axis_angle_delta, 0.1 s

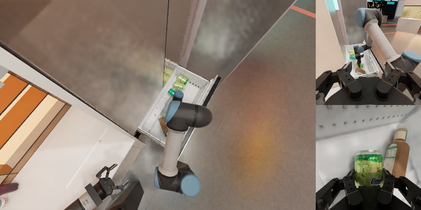R 467 -414 46, -29 36 -89, -16 90 41, 63. L 236 31 615, 22 -90 -39, -97 -24 2, 85. Camera 233 -170 1432, 27 -13 -95, -46 -89 0

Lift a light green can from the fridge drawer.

right position: 0.3 -0.4 1.3; rotation: -0.59 -0.80 -0.10 0.1; gripper: 4.8
left gripper: 8.5
